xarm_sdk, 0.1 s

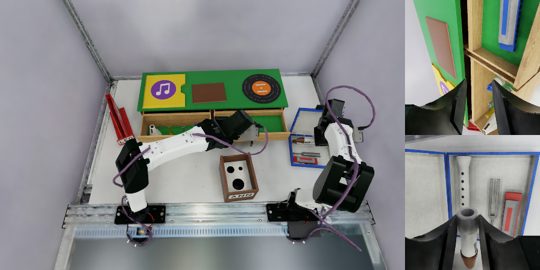R 271 -450 108, 19 -51 -84, -96 9 -27, 27. L 304 -29 206, 73 -21 -65, -67 -3 -74, 34. Camera -178 35 956, 50 1 -87, -1 -100 -2
right.set_servo_cartesian([270.9, -449.5, 108.2, -161.9, -27.9, -104.3])
right.set_gripper_position(254)
left.set_servo_cartesian([303.5, -28.7, 206.5, -131.4, -9.3, -97.8])
left.set_gripper_position(311)

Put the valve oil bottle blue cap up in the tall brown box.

right.set_servo_cartesian([269.5, -459.9, 74.7, -161.4, -32.1, -105.1])
right.set_gripper_position(0)
left.set_servo_cartesian([302.7, -14.0, 196.8, -138.4, -10.6, -92.1])
left.set_gripper_position(300)
